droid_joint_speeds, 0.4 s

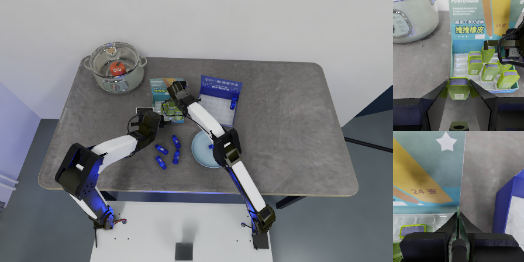R joints 36 153 142 -40 23 25, 568 22 52, 67 2 -74, 4 -100 1, 2. L joints -29 98 53 8 -27 -19, 433 150 100, 82 4 -57, 6 -100 0, 31. Camera -106 -33 981, 47 -1 -88, 2 -100 2

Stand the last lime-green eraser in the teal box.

[0.00, 0.00, 0.01, 0.00, 0.00, 0.00, 1.00, 0.06, 0.20, 0.07, 0.20, 0.04, 0.08, 0.79]
